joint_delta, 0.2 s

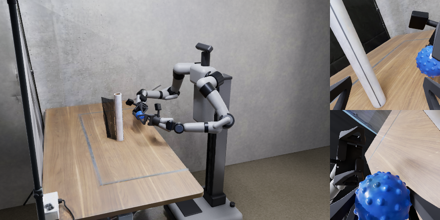R joints 3 37 -3 -122 72 58 -27, 478 -43 127, 27 94 -20, 54 -32 -78, 55. L joints 14 48 -9 -127 19 -15 -27, 495 68 162, 57 -82 7, -76 -57 -32, 89. Torso joints 680. Base. Camera 1030 1795 865, -35 -87 -34, -93 37 0

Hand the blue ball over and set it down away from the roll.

R488487481509493502493493 L515555519470500506490501 B500500500
